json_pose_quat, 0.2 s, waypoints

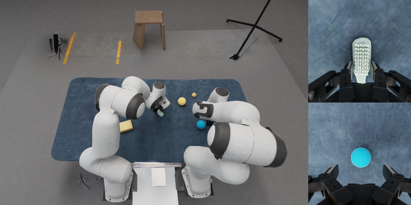R 322 -348 136, 1 0 -100, -100 -1 -1, 85. L 463 -29 20, 0 0 -100, -66 75 0, 34. Camera -166 30 1181, 52 -2 -86, -4 -100 0
{"right": {"position": [0.322, -0.348, 0.136], "rotation": [0.002, -0.709, 0.705, -0.002], "gripper": 0.085}, "left": {"position": [0.463, -0.029, 0.020], "rotation": [0.001, -0.353, 0.936, 0.001], "gripper": 0.034}}

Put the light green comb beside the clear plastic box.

{"left": {"position": [0.465, -0.026, 0.039], "gripper": 0.000}}
